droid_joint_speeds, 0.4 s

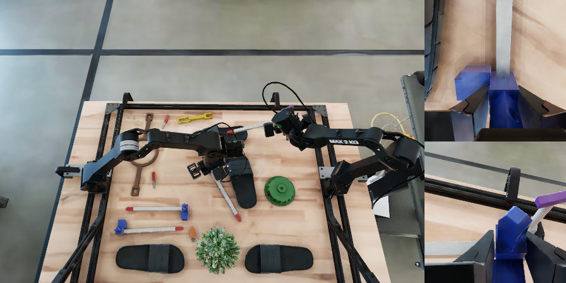R joints -33 79 32 -5 38 27, 260 -266 100, 78 6 -62, 19 -97 13, 22. L joints 9 134 106 -64 0 69, 68 20 33, 0 1 -100, -49 87 1, 22. Camera -294 14 1054, 43 0 -90, 1 -100 0

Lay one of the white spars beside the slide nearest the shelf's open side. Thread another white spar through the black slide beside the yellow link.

[0.00, 0.00, 0.00, 0.00, 0.00, 0.00, 1.00, 0.00, 0.00, 0.00, 0.00, 0.00, 0.00, 0.54]
